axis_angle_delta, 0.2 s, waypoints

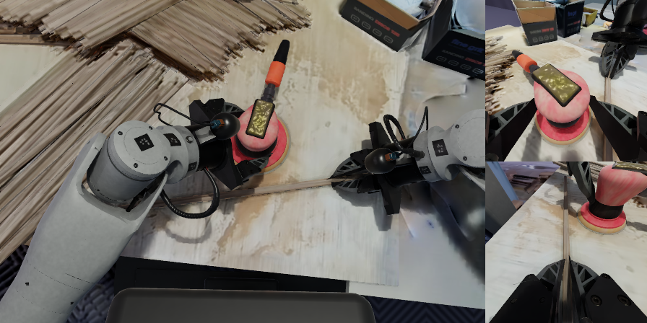R 257 -156 10, -11 70 -71, 99 16 0, 11. L 324 -20 53, 36 -66 -66, -88 -48 0, 82. Camera 110 -3 815, 21 1 -98, 3 -100 0

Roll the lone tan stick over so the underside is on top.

right position: 0.0 0.0 0.0; rotation: -1.00 -0.04 0.01 0.1; gripper: 0.0
left position: -2.3 3.5 3.1; rotation: 0.93 -0.08 -0.37 0.6; gripper: 8.2
